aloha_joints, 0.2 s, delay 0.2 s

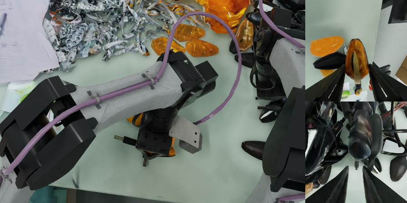R joints -4 115 81 -52 24 80, 382 -323 64, 5 -41 -91, -100 -8 -1, 30. L joints -49 118 92 -77 11 46, 196 -44 81, -29 5 -95, -95 5 30, 51. Camera 4 -3 839, 36 -4 -93, 13 -99 9
[-0.858, 2.066, 1.598, -1.341, 0.187, 0.799, 0.57, -0.071, 2.009, 1.420, -0.904, 0.412, 1.404, 0.33]

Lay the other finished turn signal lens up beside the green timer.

[-0.776, 1.803, 1.303, -1.206, 0.171, 0.878, 0.46, -0.032, 1.952, 1.476, -1.030, 0.412, 1.432, 0.34]
